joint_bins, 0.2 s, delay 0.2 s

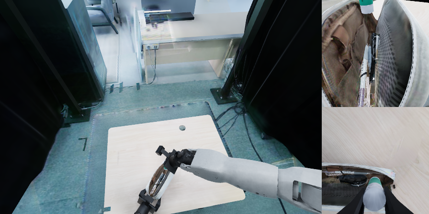R joints -39 -32 88 85 -49 -36 -4, 459 26 170, 23 40 -89, 87 -50 0, 24. L joints -8 23 -48 -58 13 -36 -10, 344 90 35, 82 -49 -30, -53 -84 -8, 77. Torso joints -124. Base. Camera 159 61 1036, 62 0 -78, 0 -100 1

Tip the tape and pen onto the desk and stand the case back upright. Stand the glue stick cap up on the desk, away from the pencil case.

119 125 137 134 116 128 124 40 128 128 128 128 128 128 128 190 128 128 128 128
